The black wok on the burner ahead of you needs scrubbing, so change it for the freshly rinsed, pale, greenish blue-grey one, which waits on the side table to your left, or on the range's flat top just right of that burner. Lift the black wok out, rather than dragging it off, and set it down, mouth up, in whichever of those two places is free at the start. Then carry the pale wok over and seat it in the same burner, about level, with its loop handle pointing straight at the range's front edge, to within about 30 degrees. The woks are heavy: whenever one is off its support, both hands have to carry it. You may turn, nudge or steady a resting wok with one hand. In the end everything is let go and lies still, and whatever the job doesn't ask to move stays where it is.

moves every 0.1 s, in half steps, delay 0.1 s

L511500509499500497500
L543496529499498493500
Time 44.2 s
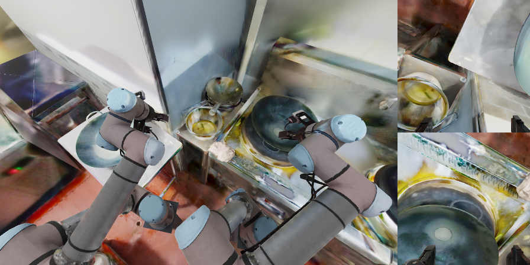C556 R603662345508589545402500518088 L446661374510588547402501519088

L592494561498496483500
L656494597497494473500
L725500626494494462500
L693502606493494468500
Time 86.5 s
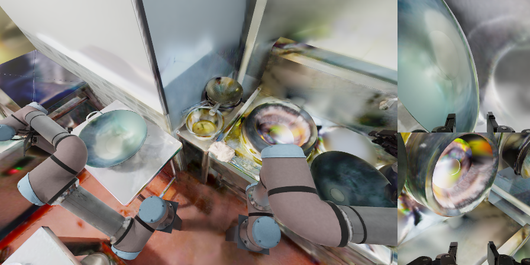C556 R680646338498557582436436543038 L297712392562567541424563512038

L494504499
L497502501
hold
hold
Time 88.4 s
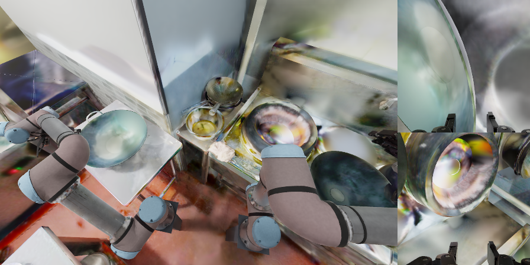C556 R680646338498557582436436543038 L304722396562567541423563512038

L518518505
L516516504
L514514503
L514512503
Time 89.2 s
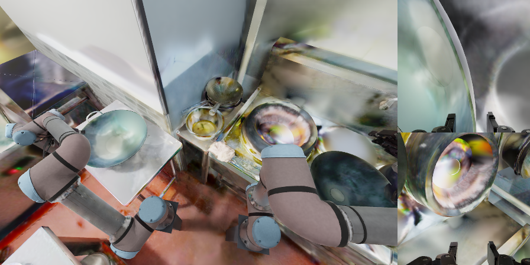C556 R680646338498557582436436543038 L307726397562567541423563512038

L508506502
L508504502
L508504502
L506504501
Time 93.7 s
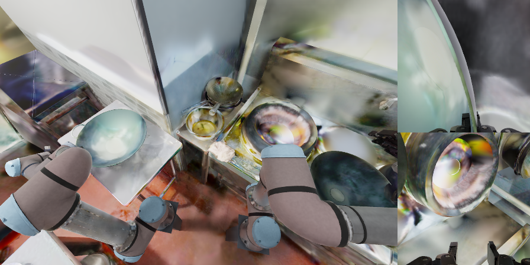C556 R680646338498557582436436543038 L313729369527567569430563466006

L524498458500472500494
L525498459500472500494
L527498460500472500494
L528498458500472500494
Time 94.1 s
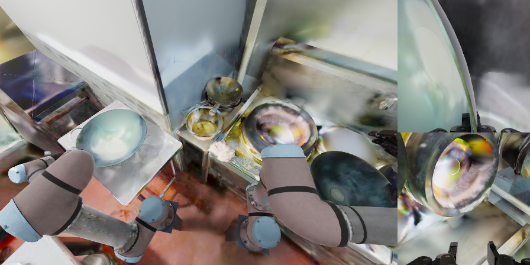C556 R680646338498557582436436543038 L316729364519567571435563458006

L526498462500474500494
L528498463500474500494
L530498462500474500494
L532498463500472500494
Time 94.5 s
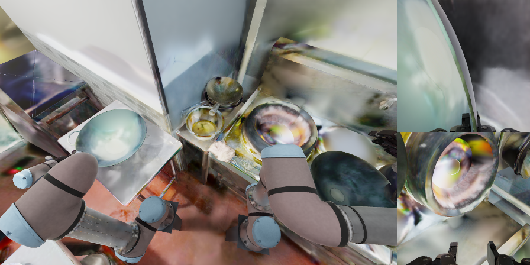C556 R680646338498557582436436543038 L319729360510568573440563451006

L535498462502472501494
L533498466503472499494
L535498467502472501494
L536498469500472500494
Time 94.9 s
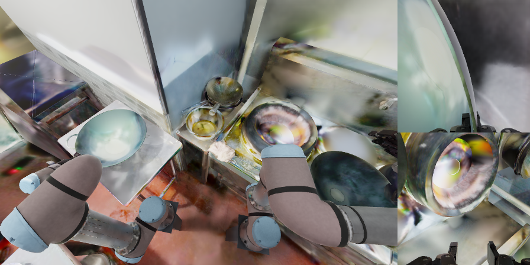C556 R680646338498557582436436543038 L322729355502567574446563444006

L537498470500472500494
L538498469500472500494
L536498472500474500494
L538498473500474500495
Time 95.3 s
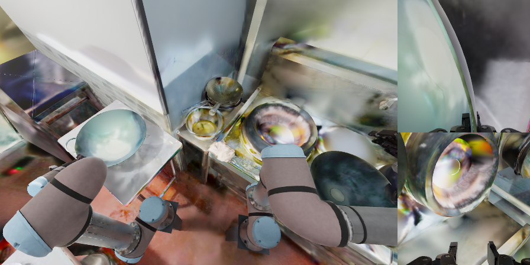C556 R680646338498557582436436543038 L326729351493567574453563438006

L540498474500474500494
L542498475500474500495
L544498474500472500495
L541498477503474499495
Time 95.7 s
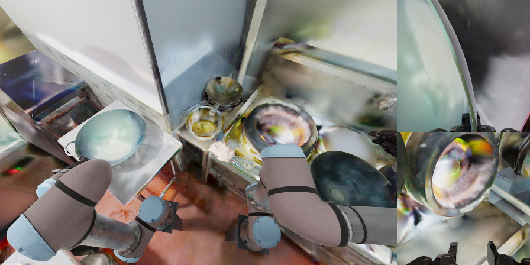C556 R680646338498557582436436543038 L331729348485568572460563433006

L542498478503474499495
L543498481502474501494
L545498482500472500494
L547498483500472500494
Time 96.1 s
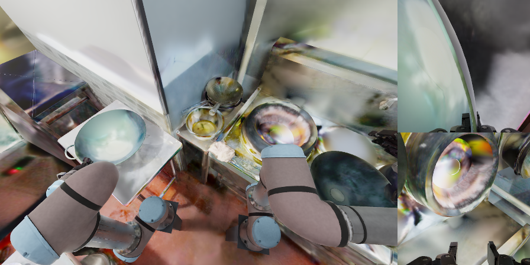C556 R680646338498557582436436543038 L336729345477567570468563429006

L545498482500474500494
L546500484500474500494
L546500484500474500494
L546498487502472501494
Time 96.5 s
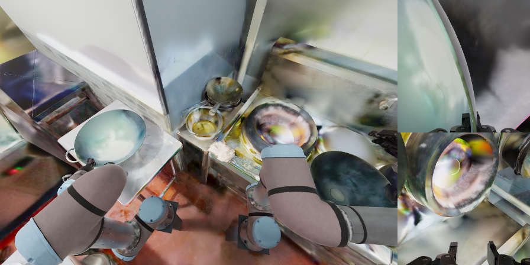C556 R680646338498557582436436543038 L341729343469567567476563426006

L548498488502472501494
L545498489502474501494
L535498490500480500532
L523498492500488500533
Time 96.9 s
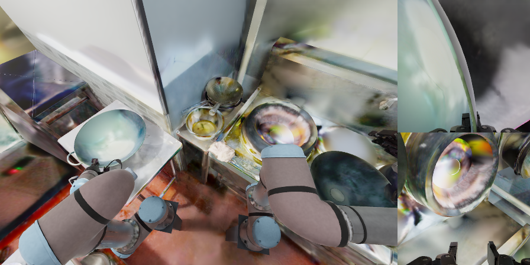C556 R680646338498557582436436543038 L346729342461567563485563424006

L515496494500494500533
L507496495500498500532
L507486488500498500518
L506474481
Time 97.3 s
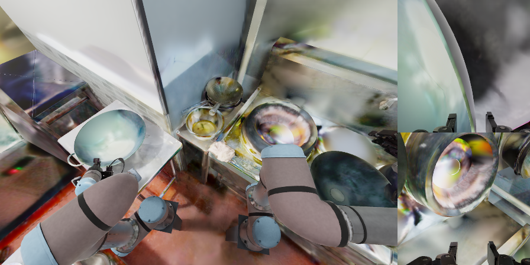C556 R680646338498557582436436543038 L348729341459567562488563423037

L511448465
L514426451
L517392436
L520366428
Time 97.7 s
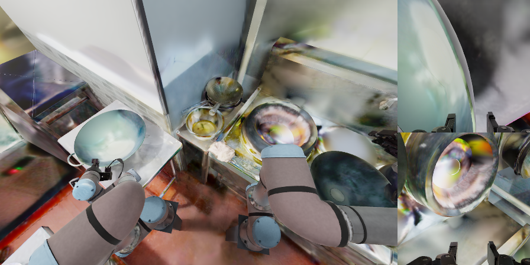C556 R680646338498557582436436543038 L349724338459567561488563423038

L520342428
L520328431
L515364449
L514376459
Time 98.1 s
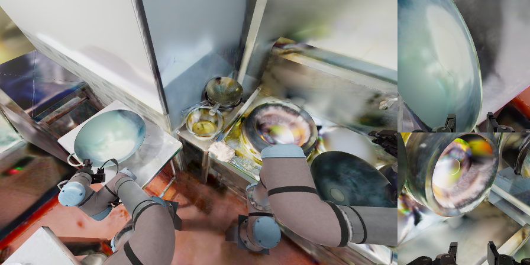C556 R680646338498557582436436543038 L351706330459567561488563423038

L512388470
L507406479
L505418487
L505444491
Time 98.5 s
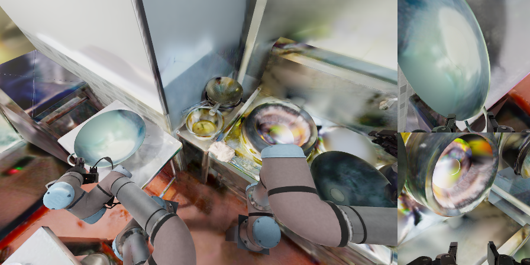C556 R680646338498557582436436543038 L352692325459567561488563423038

L503464495
L502480497
L501488498
L501494498
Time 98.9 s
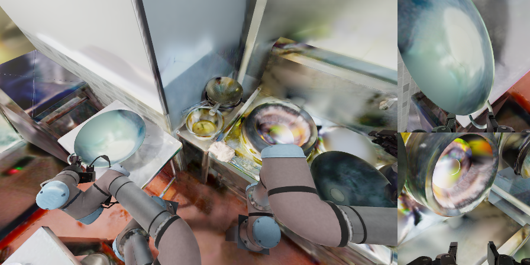C556 R680646338498557582436436543038 L353688325459567561488563423038

L500496500
hold
hold
hold
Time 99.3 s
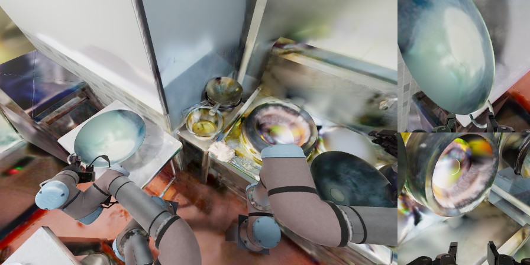C556 R680646338498557582436436543038 L353687325458567561488563423038

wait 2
L499500502
L492496509496506500500
L482488520491510500500
L470482533487518499500
L456476546480526498500
L442472562476534498500
L428468574472542496500
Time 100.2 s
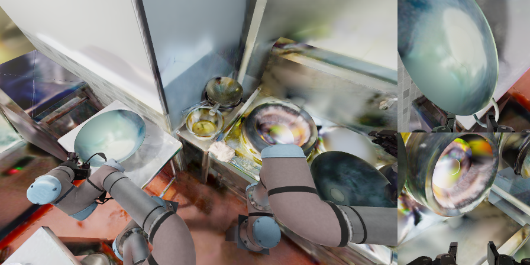C556 R680646338498557582436436543038 L349685328463570560483559421038

L417468586471550495500
L406472598469556494500
L396478607470562492500
L388486614470568492500
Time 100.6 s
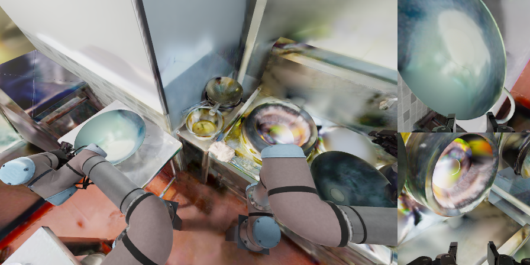C556 R680646338498557582436436543038 L340681338475578557468549419038

L383496618474574490500
L380508620477576487500
L379522622481580485500
L380536620485580482500
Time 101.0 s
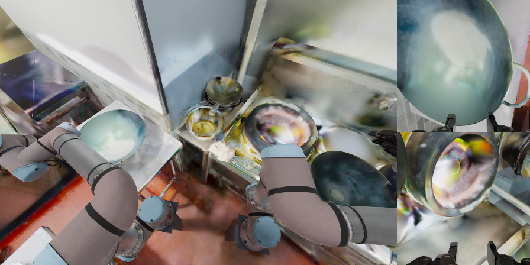C556 R680646338498557582436436543038 L326679353495585552447542427038

L383550618489580482500
L388564614495578481500
L396574607500576479500
L406584598506572478500
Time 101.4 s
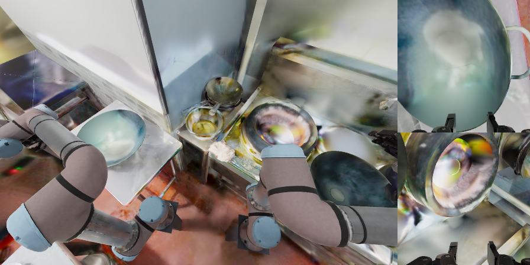C556 R680646338498557582436436543038 L312684367518587545428543445038

L416592588510568478500
L426598578513564477500
L437600568514558478500
L448598560516552479500
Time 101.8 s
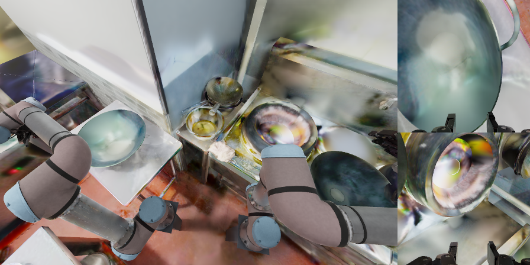C556 R680646338498557582436436543038 L301694378538584540420551469038

L458594550516544479500
L468586541517538482500
L475576532516532484500
L483562522512524486500
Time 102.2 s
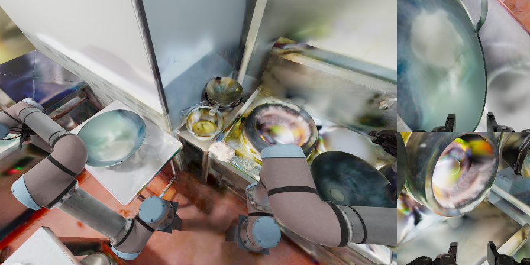C556 R680646338498557582436436543038 L296705385552577536420559489038

L488546516509518492500
L492530509506510494500
L497520505502506497500
L499512502
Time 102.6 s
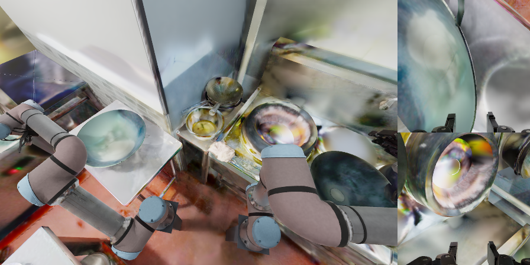C556 R680646338498557582436436543038 L294711387558573535422563499038

L500508500
L500506500
L500504500
hold
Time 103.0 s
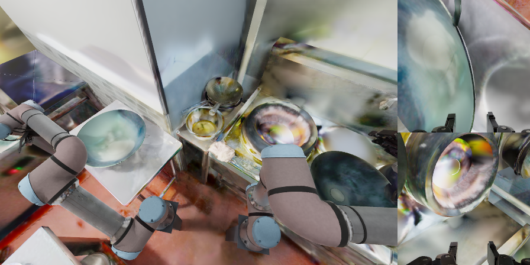C556 R680646338498557582436436543038 L294712387559573535422563499038

R492502509500498500500
R468508532497494501500
R430518568497486501500
R379532609495480502500
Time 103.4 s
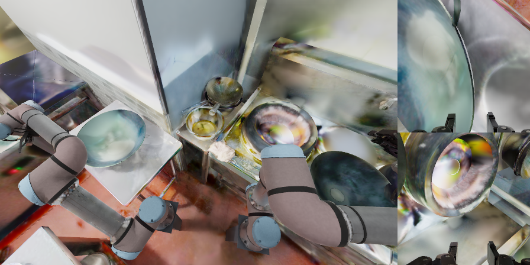C556 R679647339498557582436436542038 L294712387559573534423563499038

R326546643492472502500
R268560668492464502500
R305550634492470502500
R262558637492466502500
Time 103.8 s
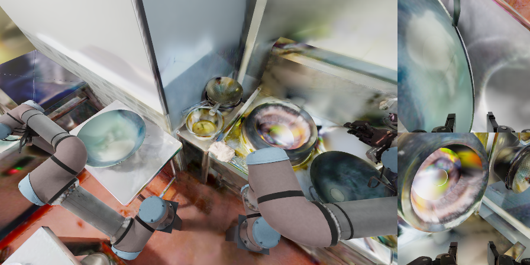C556 R657652358487559579431437536038 L294712387559573534423563499038

R321544594495474502500
R269554602493468501500
R215566599493464501500
R260556576496470500500
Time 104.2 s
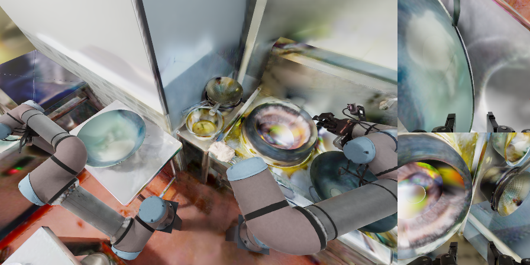C556 R632658371477562575428437529038 L294712387559573534423563499038

R209566564496464500500
R283550539497474501500
R235560526496468500500
R300546514497476501500
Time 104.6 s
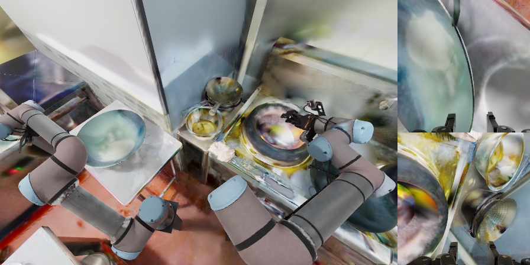C556 R604665378468563571425438521038 L294712387559573534422563499038

R249558497497470501500
R215566473497466501500
R266556472500472500500
R245562448500468500500
